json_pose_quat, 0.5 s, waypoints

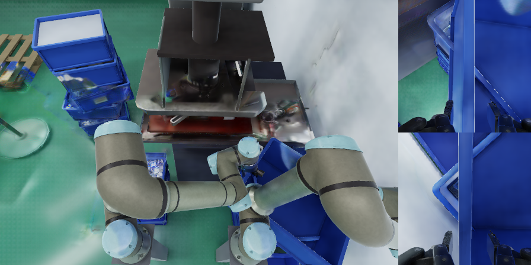R 153 -772 -56, 9 -2 -100, 60 80 4, 45. L 304 -274 -17, 8 -25 -97, -58 -80 16, 44. Camera -85 -12 935, 54 -2 -84, 1 -100 3
{"right": {"position": [0.153, -0.772, -0.056], "rotation": [0.046, 0.315, 0.948, 0.006], "gripper": 0.045}, "left": {"position": [0.304, -0.274, -0.017], "rotation": [0.107, 0.945, -0.300, 0.075], "gripper": 0.044}}

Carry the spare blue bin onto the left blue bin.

{"right": {"position": [0.154, -0.772, -0.103], "rotation": [0.015, 0.316, 0.948, 0.020], "gripper": 0.044}, "left": {"position": [0.312, -0.288, -0.069], "rotation": [0.118, 0.943, -0.299, 0.085]}}
